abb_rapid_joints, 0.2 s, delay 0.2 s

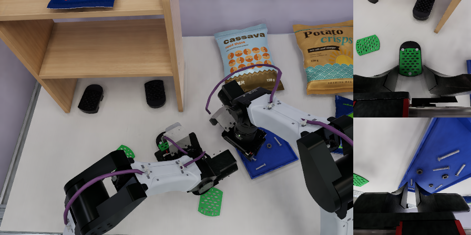R joints 29 118 79 -53 -1 -19, 296 -151 19, -2 0 -100, 74 -67 -1, 20. L joints -59 121 70 -40 -60 -90, 295 68 19, 74 45 -50, 52 -85 0, 72. Camera -14 -12 852, 46 9 -88, 4 -100 -8
T_ROB_R: MoveAbsJ [29.3,117.8,79.2,-52.7,-0.5,-18.9], vmax, fine, tool0;
T_ROB_R: g_MoveTo 19.9;
T_ROB_L: MoveAbsJ [-59.0,120.6,70.1,-40.1,-59.9,-90.1], vmax, fine, tool0;
T_ROB_L: g_MoveTo 71.6;

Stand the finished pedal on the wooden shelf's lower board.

T_ROB_R: MoveAbsJ [29.2,119.1,79.9,-53.0,-0.6,-19.0], vmax, fine, tool0;
T_ROB_R: g_MoveTo 0.0;
T_ROB_L: MoveAbsJ [-58.9,120.6,70.1,-40.2,-59.8,-90.2], vmax, fine, tool0;
T_ROB_L: g_MoveTo 24.2;
